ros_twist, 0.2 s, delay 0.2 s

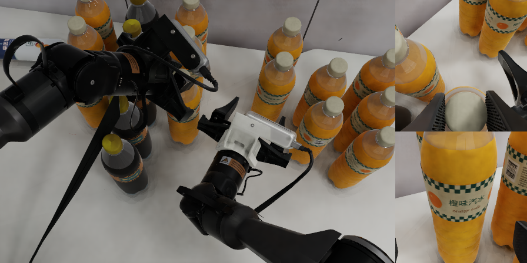R 399 -90 155, 89 -28 -35, -30 -95 1, 83. L 403 45 253, 46 -46 -76, -70 -72 1, 30. Camera 80 -32 865, 35 6 -93, 15 -99 0

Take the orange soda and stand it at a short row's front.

right_twist: {linear: {x: 0.114, y: -0.050, z: 0.001}, angular: {x: 0.01, y: 0.01, z: -0.17}}
right_gripper: {position: 0.083}
left_twist: {linear: {x: 0.004, y: 0.003, z: -0.015}, angular: {x: -0.03, y: 0.00, z: 0.01}}
left_gripper: {position: 0.016}
